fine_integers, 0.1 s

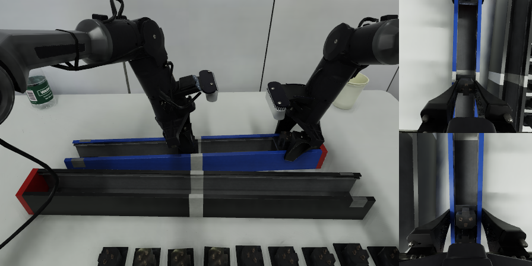R 428 -189 47, -3 28 -96, 100 5 -1, 62. L 418 17 68, 0 -32 -95, -100 -4 1, 32. Camera 8 -5 435, 76 -1 -65, -1 -100 0
42805,-18941,4740,-20060,-21102,-2781,6166,41828,1700,6782,20841,-20033,3239,3176

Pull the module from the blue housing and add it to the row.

42781,-18834,4537,-20122,-20947,-2851,5050,41706,7912,6762,20839,-20001,3279,2114
